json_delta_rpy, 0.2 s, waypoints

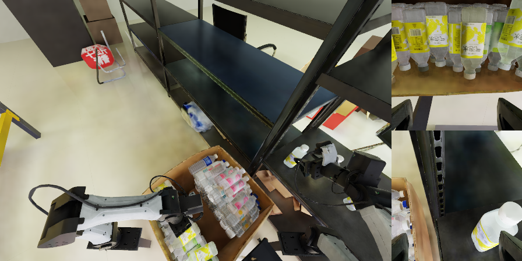R 282 -394 217, 81 26 -52, 34 -94 7, 78. L 63 133 59, -3 -1 -100, -79 -61 3, 72. Camera -43 51 791, 62 2 -78, 2 -100 -1

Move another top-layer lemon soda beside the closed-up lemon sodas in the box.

{"right": {"position": {"x": 20.3, "y": -52.2, "z": -7.4}, "rotation": {"roll": 4.6, "pitch": -3.6, "yaw": -9.9}}, "left": {"position": {"x": 5.4, "y": -4.7, "z": 1.3}, "rotation": {"roll": 0.4, "pitch": -1.7, "yaw": 0.4}, "grip": 0.74}}
